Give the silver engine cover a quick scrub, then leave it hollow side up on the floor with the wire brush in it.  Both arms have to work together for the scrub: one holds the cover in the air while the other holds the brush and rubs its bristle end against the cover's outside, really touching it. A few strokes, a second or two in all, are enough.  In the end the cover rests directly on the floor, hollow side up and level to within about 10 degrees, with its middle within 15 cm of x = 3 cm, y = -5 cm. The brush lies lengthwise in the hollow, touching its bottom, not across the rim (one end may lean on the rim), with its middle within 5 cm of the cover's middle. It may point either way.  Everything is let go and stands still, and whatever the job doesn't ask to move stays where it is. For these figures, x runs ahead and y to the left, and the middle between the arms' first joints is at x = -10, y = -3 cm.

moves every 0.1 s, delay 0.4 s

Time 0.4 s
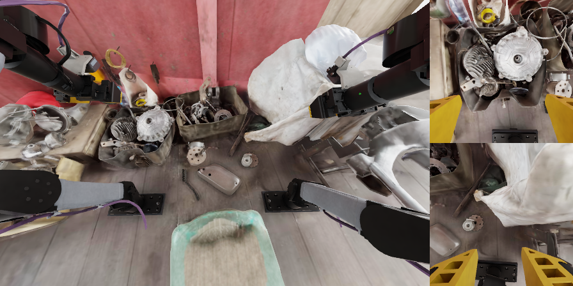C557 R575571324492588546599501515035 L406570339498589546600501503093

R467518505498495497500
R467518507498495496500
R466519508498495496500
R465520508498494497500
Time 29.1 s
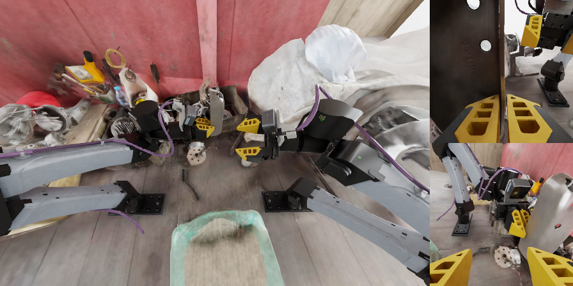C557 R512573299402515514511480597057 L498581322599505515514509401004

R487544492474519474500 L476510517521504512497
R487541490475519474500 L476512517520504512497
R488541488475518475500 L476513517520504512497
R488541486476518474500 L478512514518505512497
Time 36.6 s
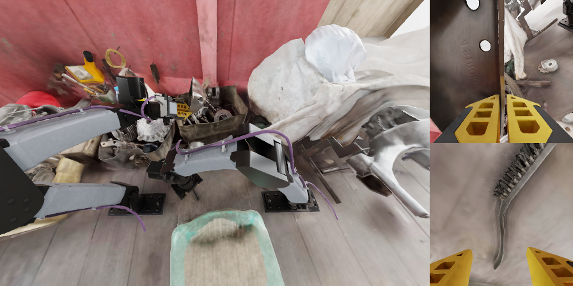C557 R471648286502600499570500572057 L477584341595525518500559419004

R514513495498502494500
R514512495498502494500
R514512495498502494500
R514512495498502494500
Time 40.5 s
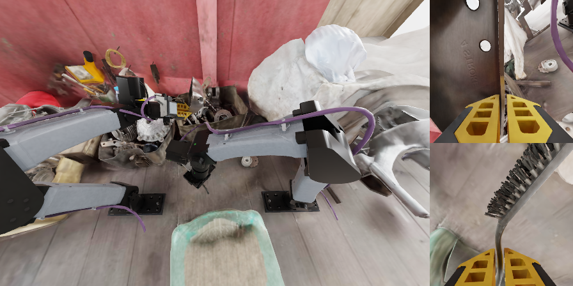C557 R483631289483598491560517578006 L477584341595524518500560420004

R553480499490489505496 L497529481505498507497
R542481498492492504496 L498526487503498507497
R541480496491490504496 L499529483505498508497
R544483494490488505496 L499532480507498509497
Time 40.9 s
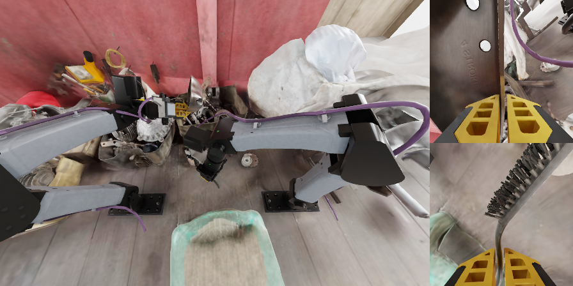C557 R492625292476596486553525581006 L477582339595524519499565424004

R554483496488487505496 L499538474509498511497
R544484493490490504496 L499530482507498509497
R542483491490488505496 L500533481509498510497
R543484491489487506496 L500538478511497512497
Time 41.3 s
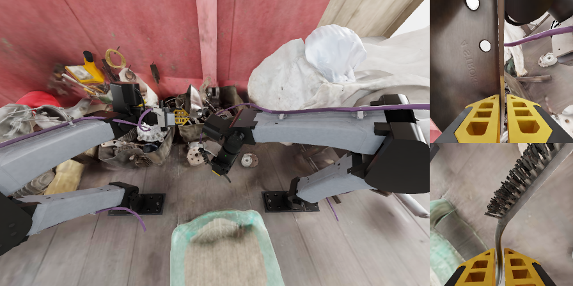C557 R502621296470593481546532583006 L476586334594526522497570429004

R541486492489489505496 L500538478509497511497
R532486493489490504496 L502536478512497512497
R521486490489489505496 L503537479514495512497
R514486488490491504496 L503535482512496511497
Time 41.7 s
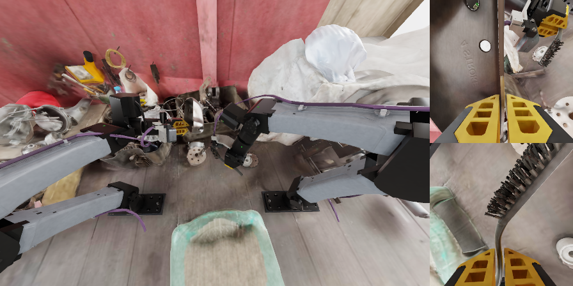C557 R512617301465590475538538584006 L476591326592530524492577437004

R509487489491494503496 L506534484514495511497
R507487485492496502496 L508529490516493511497
R506487485492498501496 L508527491516493510497
R506488485492499500496 L508522497514492507497
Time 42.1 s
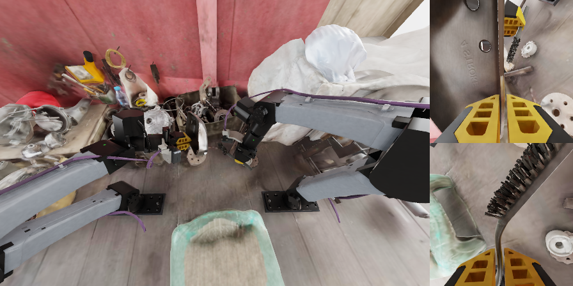C557 R520616305463588470531542585006 L478600315590536526483582446004

R506488486492499500496 L508515506513490505497
R506488486492500500496 L509511508512490503497
R506488486492500500496 L509508508510491501497
R506489486492500500496 L506508509508491500497
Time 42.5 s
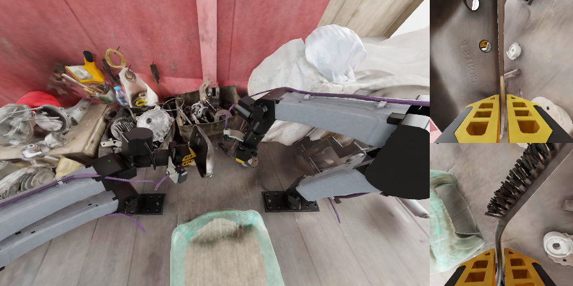C557 R521616305463587468527543586006 L482609306587543526472585456004

R506489486492500500496 L505506510506491499497
R506489486492500500496 L506504509505492498497
R506489486492500500496 L508504508504492497497
R506489486492500500496 L508504507503493496497
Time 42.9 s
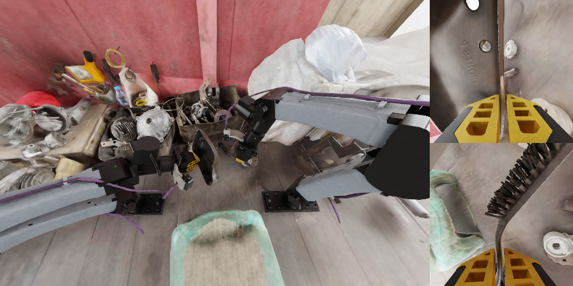C557 R521616305463587468526543586006 L485612303584545531467587463004

R506490487492500500496 L507504507503493496497
R505492489494500499496 L504501508503493496497
R505495491495500499496 L503499509503493496497
R504496493496500499496 L502499509503493496497
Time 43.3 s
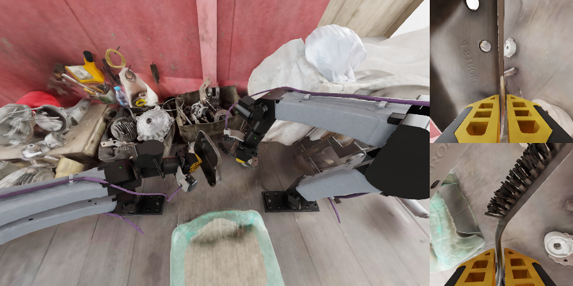C557 R521615305463587467526544586006 L487614303582546533466587464004

R504497493497500499496 L501500508502494496497
R504497494497500498496 L501500507502494496497
R504497494497500498496 L501500507502494496497
R504497494497500498496 L501500507502494496497
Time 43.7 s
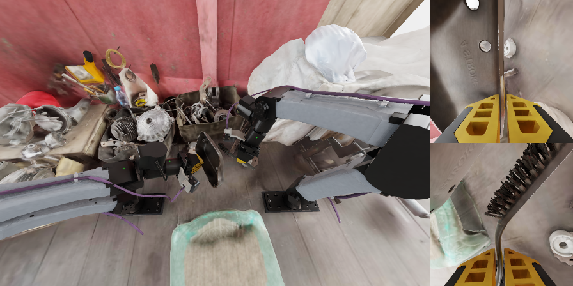C557 R521613303462585464526547584006 L488615303582546534466587465004

R504498494497500498496 L501500507502495496497
R505498494497500498496 L500501507502495497497
R504498494497500498496 L500501507502495497497
R504498494 L500501506502495497497
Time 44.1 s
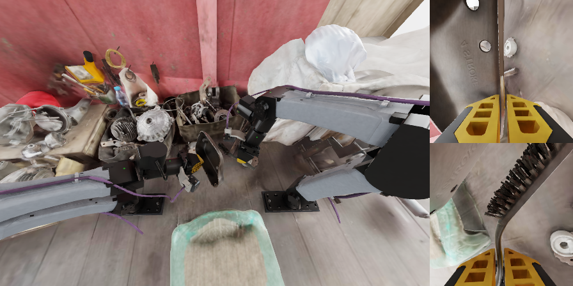C557 R521613303462585463525548584006 L488614303582545535467587464004

R504498494 L500501506502495497497
R504498495 L500501507502495497497
R504498495 L500501507502495497497
R504499495 L500501506502495497497
R503499496 L500501506502495497497
R503499496 L500501507502495497497
R503499496 L500501507502495497497
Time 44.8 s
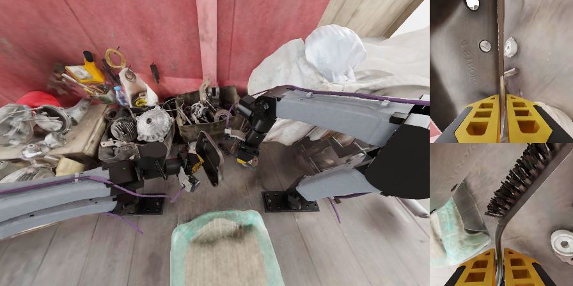C557 R521613303462585463526548584006 L488614303582545535467587464004

R503499496 L500501507502495497497
R503499496 L500501506502495497497
R502500497 L500501507502495497497
R502500498 L501500506502495497497
L502499506502496497497
L502498505502496496497
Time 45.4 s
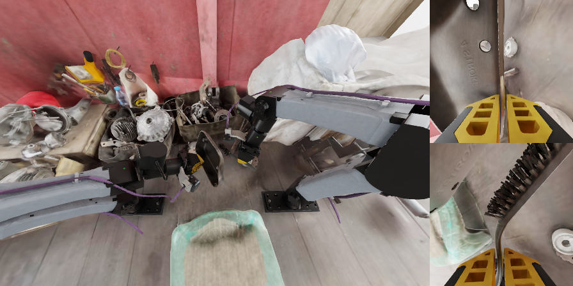C557 R522613302463585462526549583006 L488614303582545535467587464004

L502498505502496496497
L501498505502496496497
L501498505502496497497
L501498505502497497497
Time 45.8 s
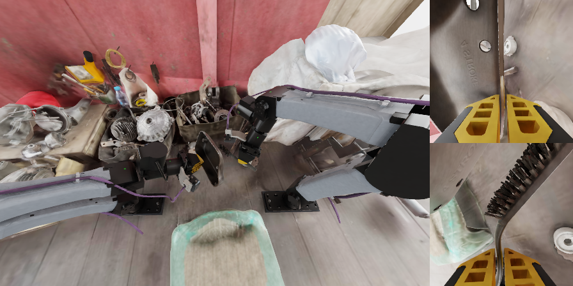C557 R522613302463585461526549583006 L488615304582545536467587464004

R491498492499502502496 L501498505502497497497
R483495484498504504496 L501498505502497497497
R478493486498504504496 L502498504502497497497
R476493492500504503496 L502498504502497497497
R474495505501504502496 L501498504502497497497
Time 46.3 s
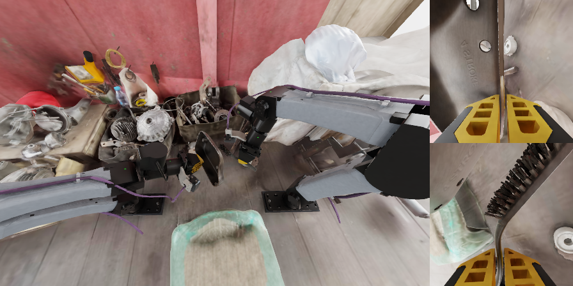C557 R522613302463584461526550583006 L488615304582545536468587464004

R470495515502504502496 L501497504502497497497
R467496520502503503496 L501497503502497497497
R469498519502502502496 L502497504502497497497
R479497507503501503496 L502497502502498497497
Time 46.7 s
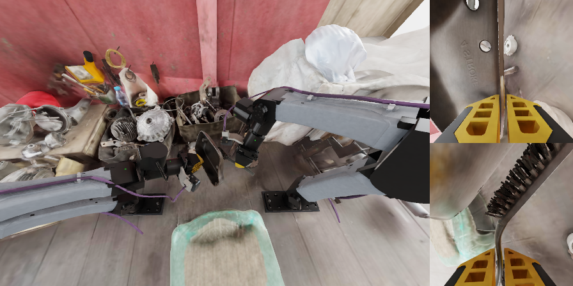C557 R518610297462583459527553581006 L488615304581545537468588464004

R487495496504500504496 L503497501502499497497
R497492481504499505496 L503497500501500497497
R504489469504498506496 L503496500501500497497
R507489464504498506496 L503497501501500497497
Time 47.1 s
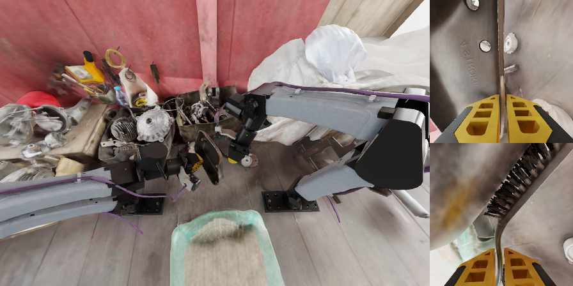C557 R513610301462583459531553579006 L487615305581545539468588464004

R504490469503498506496 L502498501501499497497
R501492474502498506496 L501499502
R494496488501497506496 L500500502
R488498499500497506496 L500501502
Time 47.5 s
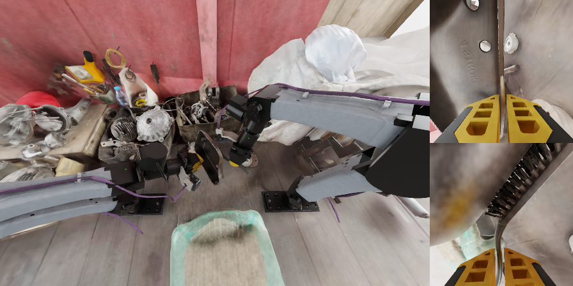C557 R515609296463584460532552579005 L488615305581544538469588464004

R479502515500497506496 L499502502
R472504528500497506496 L500502502
R469504534502497507496 L500501502
R472501533504497508496
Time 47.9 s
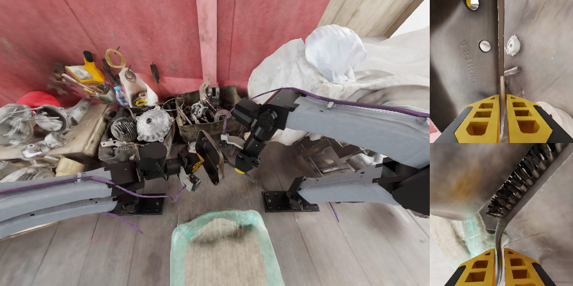C557 R518607291463585463533550580005 L488614304582543537470589465004

R476500528505497508496
R483498514505497508496
R490495502505498508496
R498492486505498508496
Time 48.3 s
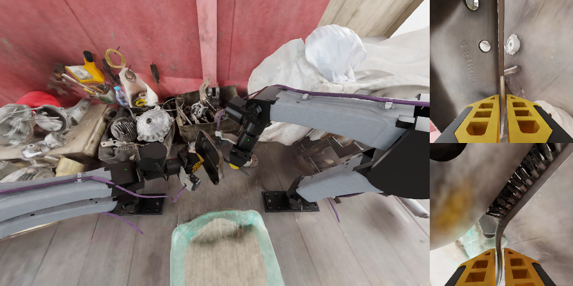C557 R513609297465584458533553578005 L488614305582543539470588464004

R505490474505498508496
R507489469505498507496
R504490471503498506496 L499502502
R501493475502498506496 L498503502
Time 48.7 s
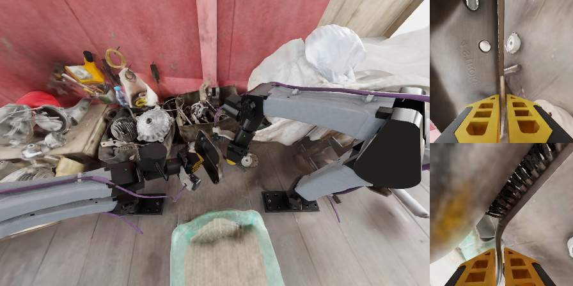C557 R512610299464584459533553578005 L488614305582542539471589465004

R494496488501498506496 L497504502
R489498498500497506496 L497504502
R486499503500497506496 L497504502
R484499506500497506496 L498503502
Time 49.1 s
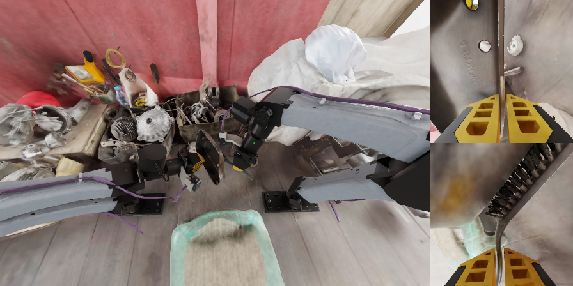C557 R517607292463585462533550580005 L489613304583541539472590466004

R483498509501497506496 L498502502
R482497512502498507496 L498500503
R482497512503497508496 L499499502
R482496513504497508496
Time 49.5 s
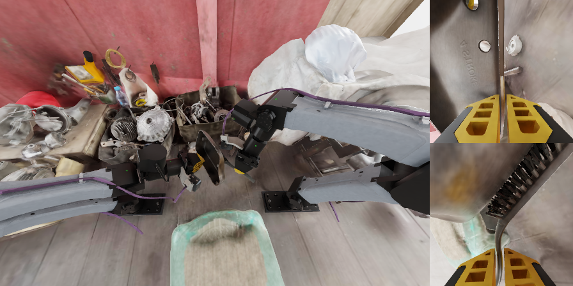C557 R517608291464584461533551579005 L489615304582541538472589465004

R482496514504498508496
R482496513504498508496
R483496511504498508496
R485496509504498508496
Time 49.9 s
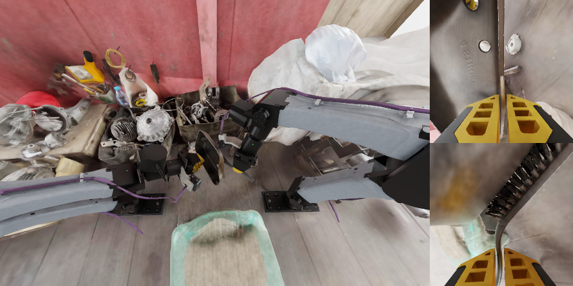C557 R517608292465584459533552579005 L488615305582542539472589464004

R485496508504498508496
R485496508504498508496
R485496508504498508496
R485496508504498508496
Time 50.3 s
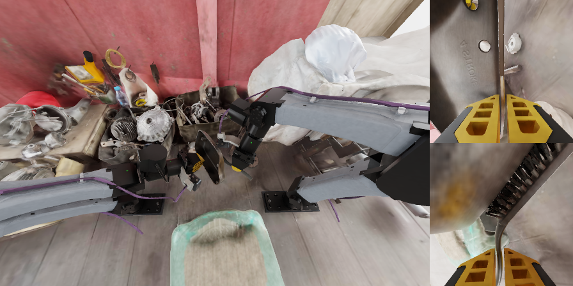C557 R516609293465584458533553578005 L488615305582542540472589464004

R485496508504498508496
R485496508504498508496
R485495508505498508496
R486495508505498508496 L501498499
R486495508505498508496 L501498499
R486495508505498508496 L501498500
R486495508505498508496 L501498500
R487495508505498508496 L501498500
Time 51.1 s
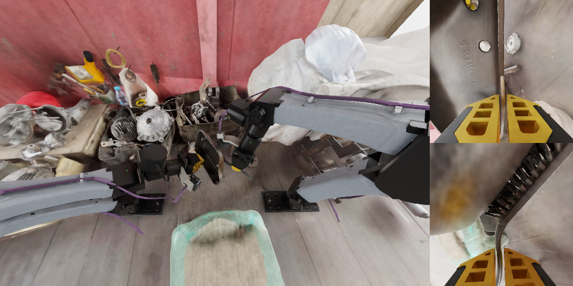C557 R516609293465584458533553578005 L488615305581542540471589464004

R487495508505498508496 L501498499
R487495508505498508496 L501498499
R487495508505498508496 L501498499
R487495508505498508496 L501498500
R487495508504499508496 L501498499
R488496507504499507496
R488496506504498507496 L501500498
R489496505503498506496 L501500498
R489496505503498506496 L501500498
R499496508503498506496 L501500498
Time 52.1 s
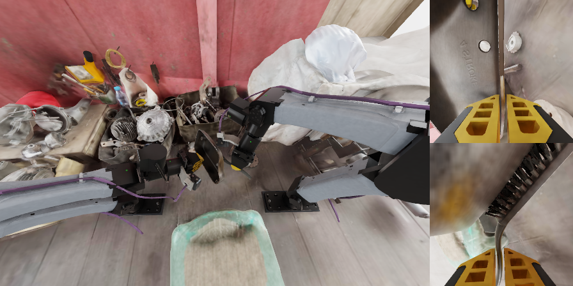C557 R515609294464584459533552579005 L488615305581542541472589464004

R509497511503499506496 L502500498
R523499511504497505496 L500500495498500502497
R537503508504495501496 L498499493496497504497
R536505498502496496496 L498498494497497503497
R540511488502492489496 L495493496495491503497
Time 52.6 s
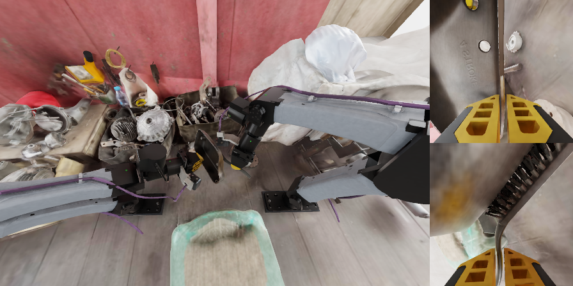C557 R515609295463584460531552579005 L488614305581542541472589464004

R544516481502488482496 L491493497492486505497
R551520479505485478496 L487493493489481508497
R557522479507484474496 L483494492487477510497
R561523478508484472496 L478500493486474512497
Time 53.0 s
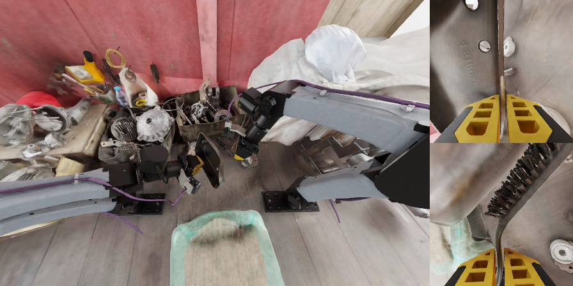C557 R517606304452582467521546586005 L488615302580547537467586462004

R562523477508483471496 L474506495485472514497
R563524476508483470496 L472512496485471516497
R563524476509483470496 L471516495485470517497
R564524477509484470496 L471519495486471517497
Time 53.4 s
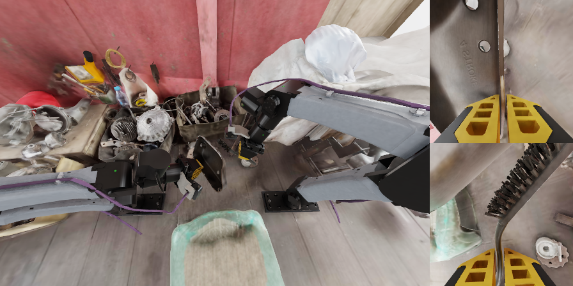C557 R523607304460588474506531595005 L487611295573558537465578448004

R564523478510484470496 L472519496488471516497
R562521480509486471496 L473521498489471516497
R560520481509487472496 L475521498489472516497
R556518483507491474496 L477522500490473516497
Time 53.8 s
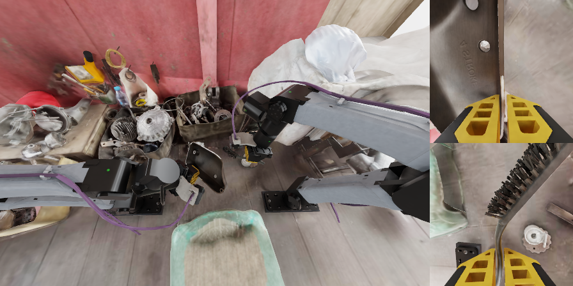C557 R531611302474595482490516598005 L483614289556575537466561429004

R552517484505494475496 L478523499489475516497
R546515487502498477496 L479524498488476516497
R542513487500500478496 L479525497488477517497
R540512488499502480496 L480526499488477517497
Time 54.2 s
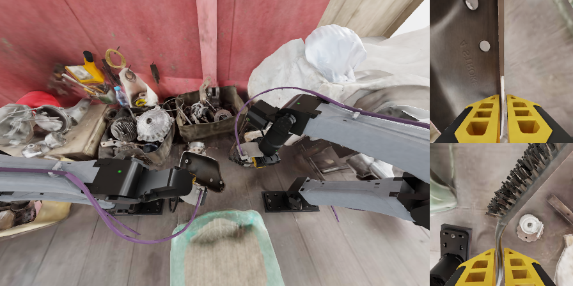C557 R537613300483598491477505597005 L480619286538586534474546415004

R539512487498503480496 L479527500487478518497
R539512487497504481496 L479527500487479518497
R538512486497504481496 L479526499487480519497
R538512486497504481496 L479529498491485516497
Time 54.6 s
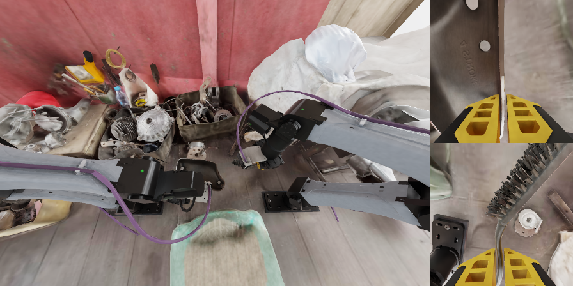C557 R539614299488599496471500596005 L478625284522594526486529405004

R538512486497504481496 L478533498495489514497
R538512486497504481496 L478533499498493511497
R538512486497504481496 L478534501500495510497
R538512486497504481496 L478531503501496509497
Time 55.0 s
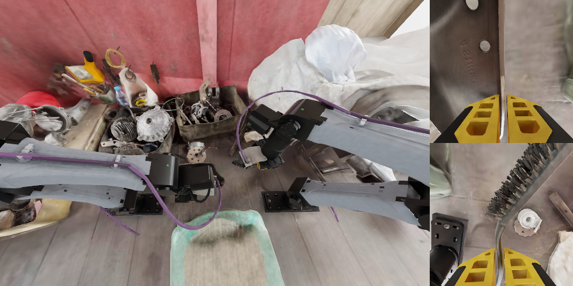C557 R540615300488599496470500595006 L478633283508599514502514401004

R538512486497504481496 L479526504502497508497
R535509487497504482496 L479522504503497508497
R528504490498504486496 L478521504503497509497
R522501493499503489496 L477520504503497510497
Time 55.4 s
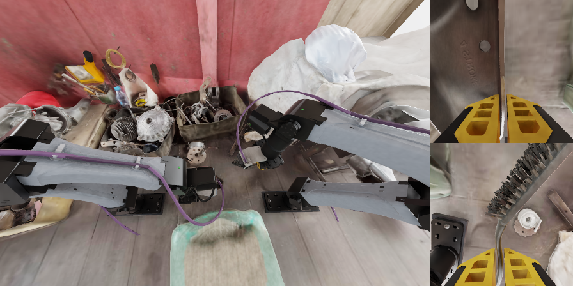C557 R540615299489599496470500595006 L477640282503600509506509401004

R518501494499503491496 L475519504503497510497
R517501494499503491496 L475516504502498510497
R517501494499503492496 L474515503502498510497
R516501494499502492496 L474514503502498510523
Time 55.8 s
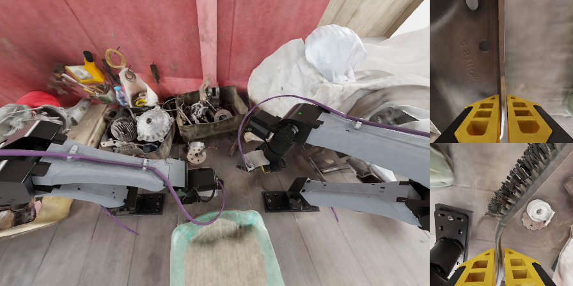C557 R545617298497600495471504596006 L478643282504600509507509401004

R516501494498502492496 L473514504503498511523
R516501494498502492496 L472514503503498511517
R516501494498502492496 L470514503502498512500
R516501494498502491496 L470514503502498512500
